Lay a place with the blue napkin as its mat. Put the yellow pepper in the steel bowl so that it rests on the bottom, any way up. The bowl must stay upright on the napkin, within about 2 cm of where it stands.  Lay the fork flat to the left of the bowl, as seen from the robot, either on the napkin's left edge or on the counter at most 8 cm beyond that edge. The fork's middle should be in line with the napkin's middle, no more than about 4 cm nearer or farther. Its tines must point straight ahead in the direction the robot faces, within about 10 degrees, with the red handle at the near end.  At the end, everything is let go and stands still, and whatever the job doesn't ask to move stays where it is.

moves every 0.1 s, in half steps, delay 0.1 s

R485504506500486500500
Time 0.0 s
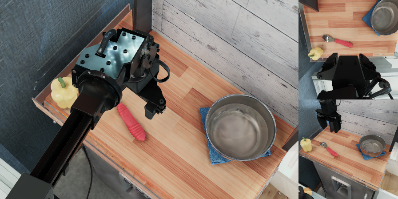C567 R498654315502600502422501563051

R468508513500468498500
R445514525500446500493
R424520534498428500493
R411528538496418501491
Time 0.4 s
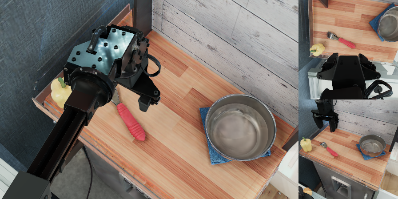C567 R494655318502600503411500545047

R407530539496416501495
R405532539496416501492
R407528541498418500495
R418528535498428500494
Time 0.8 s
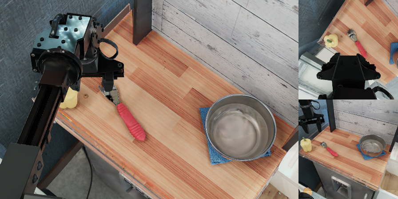C567 R479661325500600501400500492037

R428526530500440500500
R448522518500458498500
R463518512500472498500
R477510508500484500500
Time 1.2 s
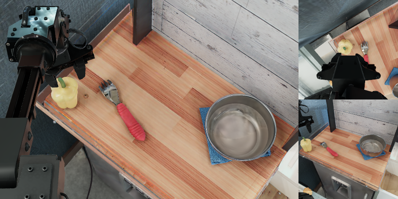C567 R469666330499600499408499460033

R486502504502492500500
R490496504502494498500
R490496502502494498500
R490496502502494500500
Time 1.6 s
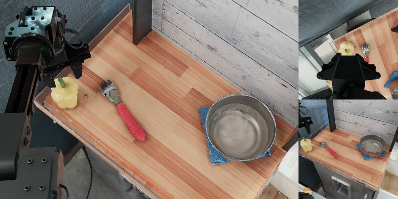C567 R468667331499600499410499457033

R490496502502494500500
R494496501
R496498501
hold
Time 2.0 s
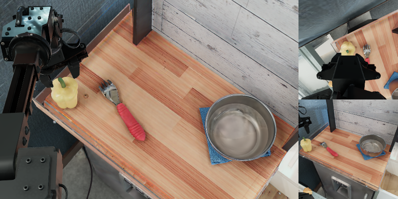C567 R467667331499600499410499456033

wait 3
R498516498
R495534497
R497542496
R500546490
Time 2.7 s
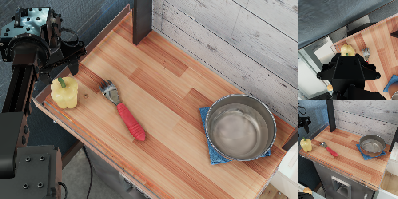C567 R466669332499600503411500455033

R501536492
R501528492
R501518492496500499466
R501512492496502499466
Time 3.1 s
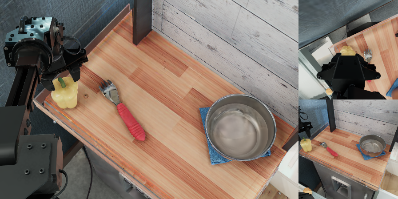C567 R466674332499600502411500455027

R499510492496500499480
R499508492498500500495
R499508494
R499508492
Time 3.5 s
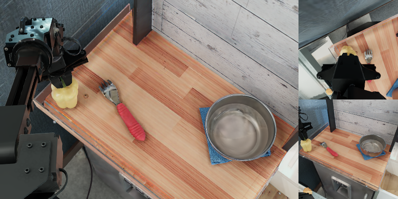C567 R466674332499600502411500455004

R501506494
R501488494
R499470496
R505440495
R512414500
R525412506508502501496
R537424506510502500496
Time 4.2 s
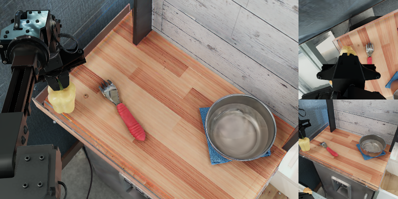C567 R466667329499600496411497454004

R537450502506502501496
R537464504506504501496
R525474504506504499496
R515480506506504499496
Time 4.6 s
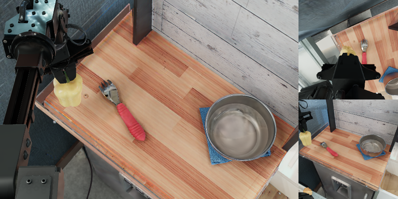C567 R470660328499600497412498453004

R509482507504504501496
R509484507
R509486507
R511486506506502499496
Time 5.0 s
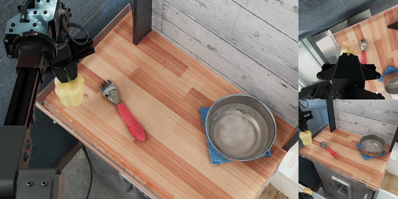C567 R471660328499600497412498453004

R507490505
R505492503
R502496502
hold
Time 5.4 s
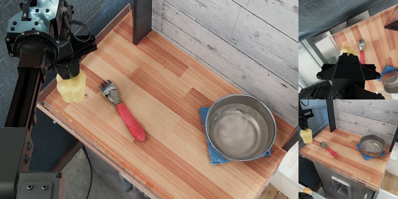C567 R472658329499600499411499454004

hold
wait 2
R518492497
R537484492
R574486484
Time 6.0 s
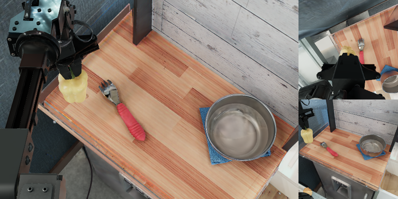C567 R474657328499600499412499452004

R604492478500502500496
R621498473
R623504469498506502496
R623504469
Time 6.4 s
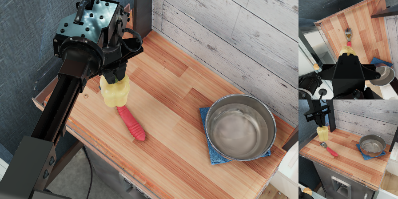C567 R492655325500600500414500449004

R623504469498506502496
R623504471
R621510469498506502496
R621512469
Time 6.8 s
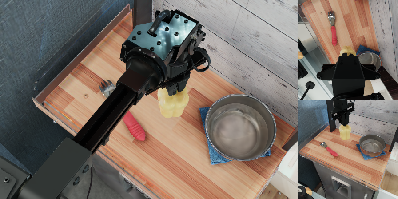C567 R515653320501600502415502447004

R620512467496506503496
R603538472497504505497
R585566477499504504497
R552584484497504505497
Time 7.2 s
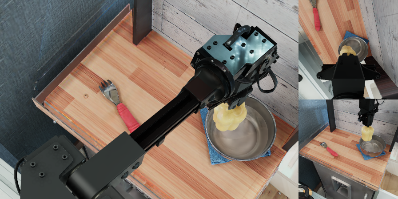C567 R536656315501600501416502446004

R527586490497504505497
R505570495
R495558495497502505497
R493544495
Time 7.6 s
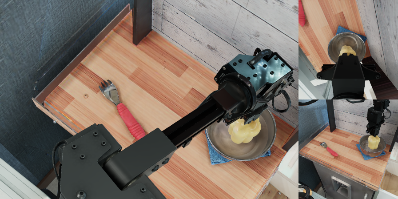C567 R542668315502600501415503447004

R493534497
R493524497
R495520497
R495514497499500504537
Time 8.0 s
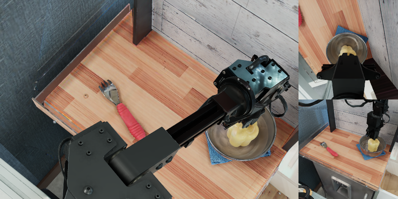C567 R542671314502600501415502448004

R495514497499500504537
R495514497499500504527
R495512497499502504508
R495510497
